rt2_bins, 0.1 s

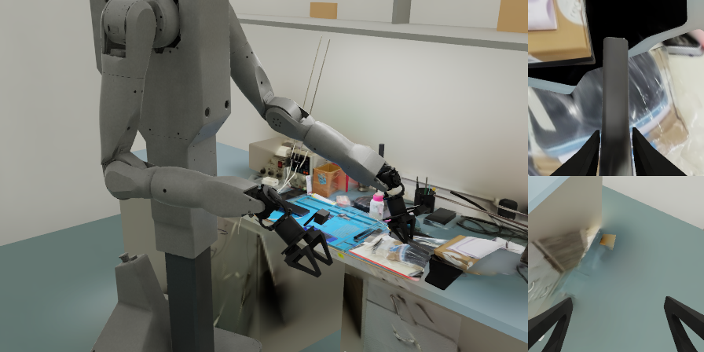R 593 -297 226, 78 -8 -62, 0 -99 13, 89. L 699 285 56, 43 -21 -88, -43 -90 0, 31. Base. Camera 955 -1396 879, -40 85 -34, 90 43 0

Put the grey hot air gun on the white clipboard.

0 128 128 128 128 128 128 3 126 129 122 128 129 128 234 128 128 128
